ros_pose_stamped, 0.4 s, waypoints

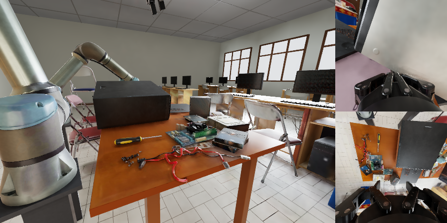R 456 -204 561, 37 9 -92, 18 97 17, 82. L 580 342 65, -23 -86 -45, -89 0 45, 0. Camera 82 -757 271, 59 77 -24, 79 -61 0
right_pose: {position: {x: 0.4558, y: -0.2045, z: 0.5609}, orientation: {x: 0.102, y: 0.975, z: 0.066, w: 0.184}}
right_gripper: {position: 0.0820}
left_pose: {position: {x: 0.5804, y: 0.3424, z: 0.0650}, orientation: {x: 0.678, y: -0.515, z: 0.201, w: 0.484}}
left_gripper: {position: 0.0000}

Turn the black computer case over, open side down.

right_pose: {position: {x: 0.4557, y: -0.2045, z: 0.5608}, orientation: {x: 0.102, y: 0.975, z: 0.066, w: 0.184}}
right_gripper: {position: 0.0822}
left_pose: {position: {x: 0.5780, y: 0.3296, z: 0.0636}, orientation: {x: 0.677, y: -0.517, z: 0.203, w: 0.483}}
left_gripper: {position: 0.0005}
